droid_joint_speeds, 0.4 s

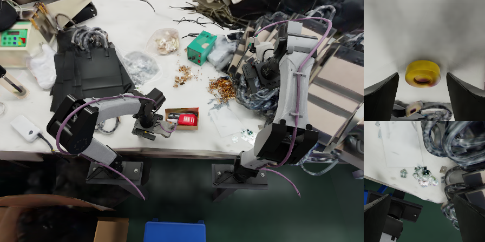R joints -11 81 94 -84 -11 -29, 251 -295 250, 35 12 -93, 34 -94 0, 86. L joints -35 85 44 -48 -1 70, 191 166 18, 1 0 -100, -96 27 -1, 66. Camera -198 -39 838, 47 3 -88, 4 -100 -2

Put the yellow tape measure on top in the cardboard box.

[0.00, 0.00, 0.00, 0.00, 0.00, 0.00, 0.00, 0.00, 0.00, -0.01, 0.00, 0.00, 0.00, 0.65]
